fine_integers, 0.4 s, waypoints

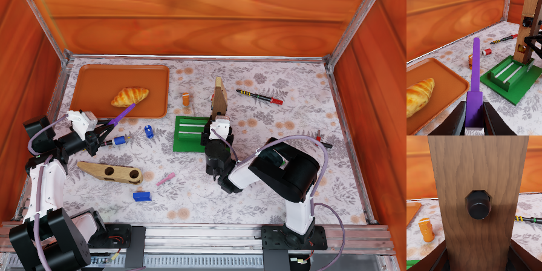R 360 -64 140, 100 -6 -5, -6 -100 -2, 42. L 288 268 211, 65 -72 -25, -74 -67 -2, 14. Camera -146 5 957, 48 -2 -88, 0 -100 3
36035,-6444,13978,22576,-937,21450,4237,28783,26829,21084,19643,-8957,15441,1369

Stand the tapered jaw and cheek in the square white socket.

35799,-6292,13837,22592,-776,21441,3948,28790,26830,21084,19640,-8968,15444,0
